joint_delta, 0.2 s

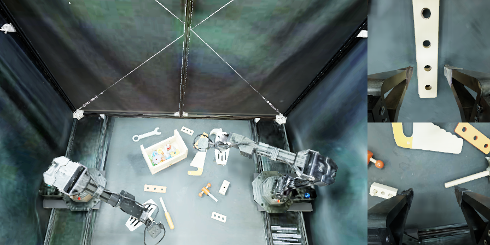R joints -27 -8 25 0 63 -22, 153 -173 151, 7 13 -99, 99 -9 6, 58. L joints -23 9 33 1 48 21, -115 172 22, 1 1 -100, -72 70 -1, 42. Camera -225 26 1227, 45 -3 -89, 1 -100 4

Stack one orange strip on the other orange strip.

R549541468500472546501 L482433500495539486501
